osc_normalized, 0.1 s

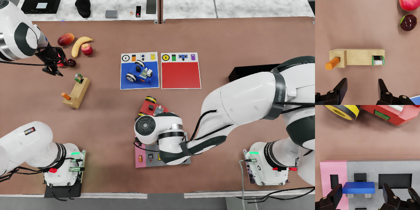R 70 68 61, 0 0 -100, 7 -100 0, 74. L 412 516 234, 0 0 -100, 97 -26 0, 57. Camera -56 18 936, 36 1 -93, 0 -100 -2

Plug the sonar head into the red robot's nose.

[-0.001, 0.002, -0.001, 0.000, 0.000, 0.000, -0.66, 0.000, 0.000, 0.000, 0.000, 0.000, 0.000, -0.29]
